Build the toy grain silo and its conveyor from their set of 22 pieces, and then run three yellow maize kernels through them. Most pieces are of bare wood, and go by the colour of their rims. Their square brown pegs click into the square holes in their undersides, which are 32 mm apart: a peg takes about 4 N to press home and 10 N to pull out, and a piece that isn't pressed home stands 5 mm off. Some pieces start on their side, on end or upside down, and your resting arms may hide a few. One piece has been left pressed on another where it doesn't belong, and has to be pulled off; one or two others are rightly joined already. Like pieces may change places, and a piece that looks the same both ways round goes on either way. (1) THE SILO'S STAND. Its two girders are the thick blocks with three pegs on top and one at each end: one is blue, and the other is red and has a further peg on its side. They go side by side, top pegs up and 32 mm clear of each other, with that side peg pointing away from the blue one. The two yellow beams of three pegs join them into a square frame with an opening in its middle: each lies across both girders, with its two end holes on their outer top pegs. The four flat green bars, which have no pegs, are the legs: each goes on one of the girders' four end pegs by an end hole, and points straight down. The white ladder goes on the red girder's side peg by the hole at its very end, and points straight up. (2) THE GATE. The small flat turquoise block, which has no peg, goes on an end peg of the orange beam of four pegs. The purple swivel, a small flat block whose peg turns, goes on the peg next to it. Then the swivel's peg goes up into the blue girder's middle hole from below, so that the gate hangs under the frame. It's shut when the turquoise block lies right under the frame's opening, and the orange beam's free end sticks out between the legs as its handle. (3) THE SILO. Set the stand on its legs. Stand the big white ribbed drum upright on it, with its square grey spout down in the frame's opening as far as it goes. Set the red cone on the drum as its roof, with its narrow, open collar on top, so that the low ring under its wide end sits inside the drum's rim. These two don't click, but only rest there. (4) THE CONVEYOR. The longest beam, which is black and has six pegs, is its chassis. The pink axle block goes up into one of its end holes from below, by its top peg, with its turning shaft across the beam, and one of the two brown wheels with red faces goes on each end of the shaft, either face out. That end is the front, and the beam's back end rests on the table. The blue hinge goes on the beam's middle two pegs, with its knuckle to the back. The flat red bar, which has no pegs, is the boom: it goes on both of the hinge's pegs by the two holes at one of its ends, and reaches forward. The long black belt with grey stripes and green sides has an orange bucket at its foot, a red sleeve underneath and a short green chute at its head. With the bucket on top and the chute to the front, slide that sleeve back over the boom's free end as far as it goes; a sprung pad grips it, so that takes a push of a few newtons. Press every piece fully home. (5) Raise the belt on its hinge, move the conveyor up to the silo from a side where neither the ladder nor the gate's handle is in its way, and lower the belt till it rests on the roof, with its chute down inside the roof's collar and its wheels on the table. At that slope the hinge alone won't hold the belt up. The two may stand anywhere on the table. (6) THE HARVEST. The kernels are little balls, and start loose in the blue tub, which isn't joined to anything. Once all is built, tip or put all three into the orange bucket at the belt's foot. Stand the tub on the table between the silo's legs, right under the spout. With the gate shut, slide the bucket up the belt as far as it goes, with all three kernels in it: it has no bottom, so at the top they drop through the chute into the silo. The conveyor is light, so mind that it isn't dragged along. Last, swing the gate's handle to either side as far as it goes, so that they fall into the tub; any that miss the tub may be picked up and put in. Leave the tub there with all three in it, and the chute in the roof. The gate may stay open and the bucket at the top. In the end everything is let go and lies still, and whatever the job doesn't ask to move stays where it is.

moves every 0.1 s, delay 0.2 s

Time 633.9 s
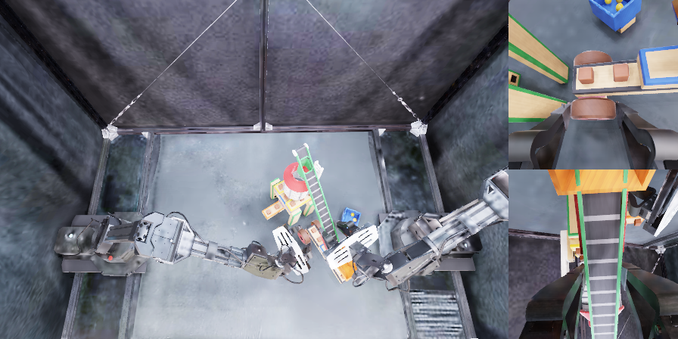C566 R544714302461571559415497448030 L537754303544572553550530419051

R499503504 L506491503
R499503504 L506491504
R499502503 L505492502
R499501502 L504493500
L503494499
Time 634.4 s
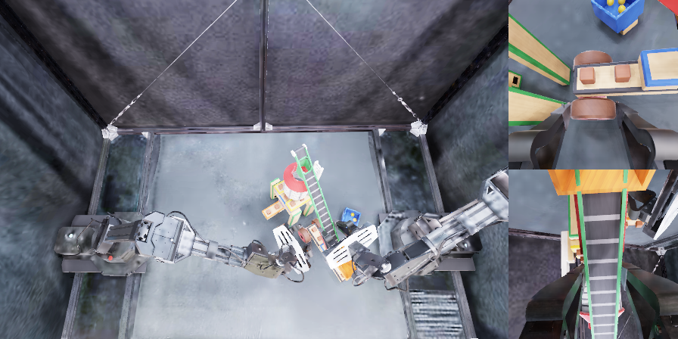C566 R544715303462571559415499448030 L537753304544572554550530419051

L502496499
R499498501 L502497499
L501498499
L501497498
